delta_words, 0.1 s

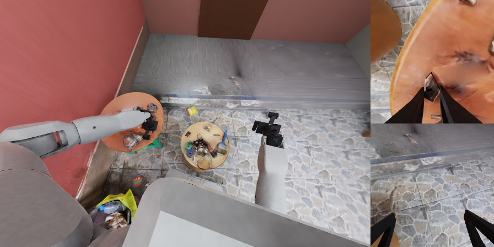R 494 718 316, 33 63 70, 94 -15 -31, 89. L -240 857 335, 1 100 0, -99 1 11, 20. Base. Head 18 66. Camera 940, 0 91 41, 100 0 0

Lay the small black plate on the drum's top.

R right 0 tipaway 0 L left 1 up 2 tipaway 0 close 20 B500500500 E500501
